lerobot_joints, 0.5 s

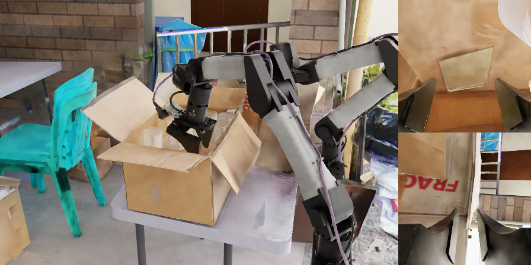R joints -17 49 25 8 26 -71, 251 -416 294, 70 -67 -25, 4 -31 95, 27. L joints -39 133 121 -66 -7 -33, 370 -70 168, 24 -5 -97, -9 -100 2, 87. Camera 72 996 693, 25 -89 -39, -96 -27 -1
{"right_j1.pos": -17.2, "right_j2.pos": 49.0, "right_j3.pos": 24.8, "right_j4.pos": 7.8, "right_j5.pos": 25.7, "right_j6.pos": -71.2, "right_grip.pos": 31, "left_j1.pos": -39.1, "left_j2.pos": 132.7, "left_j3.pos": 121.4, "left_j4.pos": -66.0, "left_j5.pos": -6.5, "left_j6.pos": -33.4, "left_grip.pos": 100}

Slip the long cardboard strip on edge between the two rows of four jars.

{"right_j1.pos": -18.0, "right_j2.pos": 56.2, "right_j3.pos": 19.0, "right_j4.pos": 29.0, "right_j5.pos": 29.5, "right_j6.pos": -79.6, "right_grip.pos": 32, "left_j1.pos": -39.1, "left_j2.pos": 132.7, "left_j3.pos": 121.4, "left_j4.pos": -66.0, "left_j5.pos": -6.5, "left_j6.pos": -33.4, "left_grip.pos": 100}
